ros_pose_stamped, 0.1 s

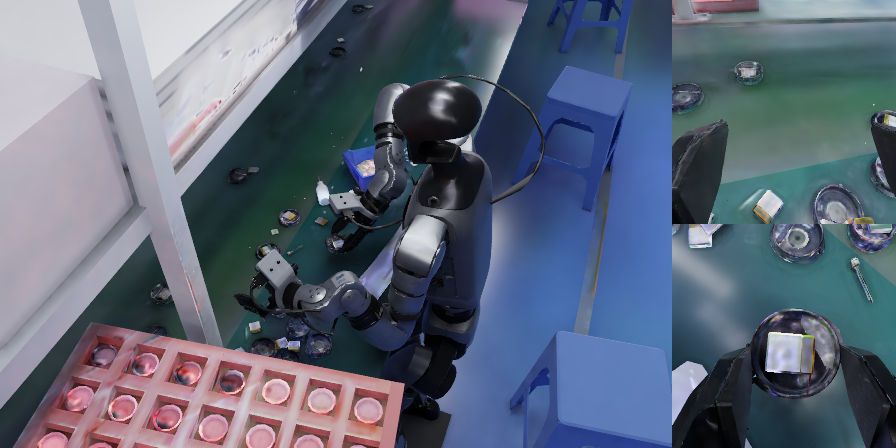R 206 -4 69, 46 44 -77, 70 -71 1, 48. L 297 215 132, 92 -25 -32, -23 -97 8, 80. Camera -136 872 1047, 26 -66 -70, -93 -37 0
right_pose: {position: {x: 0.2057, y: -0.0043, z: 0.0693}, orientation: {x: -0.870, y: -0.358, z: -0.317, w: 0.123}}
right_gripper: {position: 0.0481}
left_pose: {position: {x: 0.2969, y: 0.2151, z: 0.1316}, orientation: {x: 0.808, y: -0.074, z: 0.576, w: 0.100}}
left_gripper: {position: 0.0798}

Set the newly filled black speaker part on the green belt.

right_pose: {position: {x: 0.2249, y: -0.0242, z: 0.0835}, orientation: {x: -0.870, y: -0.358, z: -0.311, w: 0.132}}
right_gripper: {position: 0.0038}
left_pose: {position: {x: 0.2969, y: 0.2152, z: 0.1318}, orientation: {x: 0.808, y: -0.074, z: 0.576, w: 0.099}}
